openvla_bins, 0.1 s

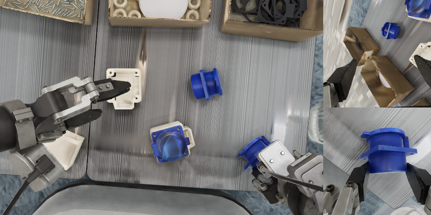R 196 103 676, -7 -13 99, 80 -59 -2, 49. L -68 -11 487, 70 -22 68, -56 42 71, 76. Camera 712, 4 3 -100

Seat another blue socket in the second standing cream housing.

128 128 125 129 128 127 83 134 126 126 128 134 137 195
